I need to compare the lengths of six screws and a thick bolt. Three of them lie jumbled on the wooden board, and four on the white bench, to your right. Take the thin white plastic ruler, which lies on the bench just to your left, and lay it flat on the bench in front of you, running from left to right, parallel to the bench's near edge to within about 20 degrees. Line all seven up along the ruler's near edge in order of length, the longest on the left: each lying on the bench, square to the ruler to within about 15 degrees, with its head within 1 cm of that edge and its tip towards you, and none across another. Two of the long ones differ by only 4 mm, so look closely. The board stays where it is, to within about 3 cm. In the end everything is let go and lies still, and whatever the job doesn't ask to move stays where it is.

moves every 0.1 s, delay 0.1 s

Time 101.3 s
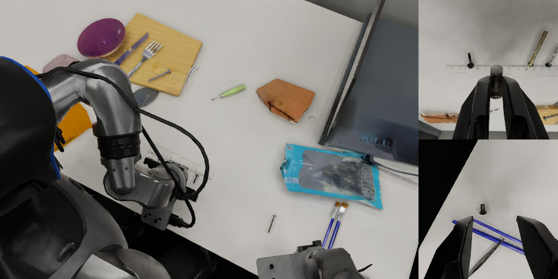C570 R543681247497600502488498599038e521610220 L488682293515591539408498540010e464620307

R506499491497502498500 L499503496
R505499491497501498500 L499503496
R505499492498501498500 L499503496
R505499491498501498500 L500502497
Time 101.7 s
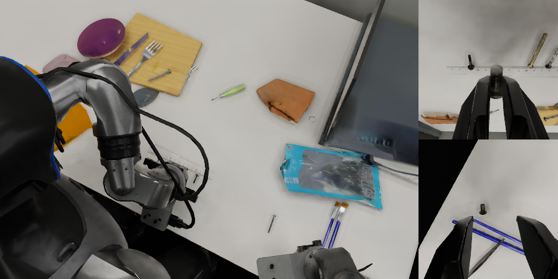C570 R543681247498600502488498599038e521610220 L488682292515591538409498541010e464621307

R505500491497502498500 L500501498
R505500491497502498500
R505499491497502499500
R505499491497501499500
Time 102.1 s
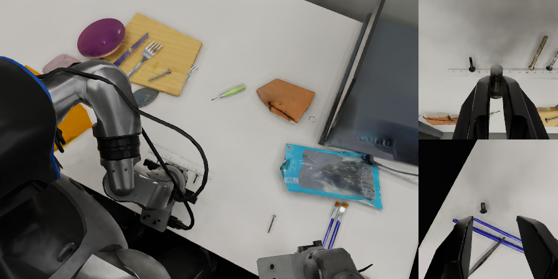C570 R543681247498600502488498599038e521610220 L488683292516591538409499541010e464621307

R505500491497501499500
R506500492498502498500
R505500493498502498500
R505499493498501498500
